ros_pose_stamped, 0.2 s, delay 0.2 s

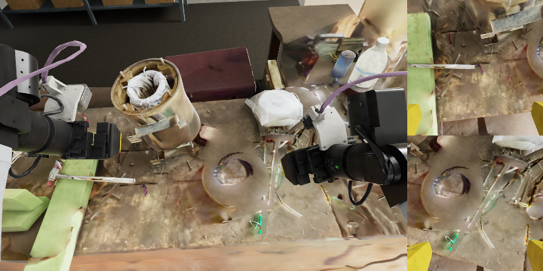R 281 -170 248, 54 25 -80, 34 -94 -6, 80. L 273 267 317, 48 -3 -87, -1 -100 3, 94. Camera -3 4 706, 60 8 -80, 4 -100 -6
right_pose: {position: {x: 0.2809, y: -0.1703, z: 0.2479}, orientation: {x: -0.937, y: -0.155, z: -0.301, w: 0.083}}
right_gripper: {position: 0.0797}
left_pose: {position: {x: 0.2731, y: 0.2667, z: 0.3174}, orientation: {x: 0.968, y: -0.001, z: 0.250, w: 0.014}}
left_gripper: {position: 0.0944}

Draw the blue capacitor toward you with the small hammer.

right_pose: {position: {x: 0.2912, y: -0.1012, z: 0.2250}, orientation: {x: -0.889, y: -0.234, z: -0.361, w: 0.158}}
right_gripper: {position: 0.0724}
